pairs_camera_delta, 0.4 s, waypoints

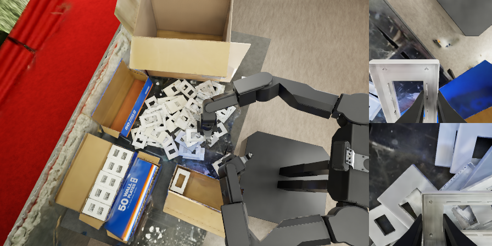R 115 61 1228, 1 51 86, -100 2 0, 24. L 227 221 1137, 3 25 97, 50 83 -23, 15. Camera 1263, -1 -26 -97

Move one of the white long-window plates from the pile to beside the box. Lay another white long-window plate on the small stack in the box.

R: position x=+24 y=+9 z=-37 rotation rx=+1.4 ry=+2.5 rz=+10.8 grip=-11 | L: position x=-101 y=+62 z=-32 rotation rx=-0.5 ry=-6.5 rz=-20.8 grip=-15
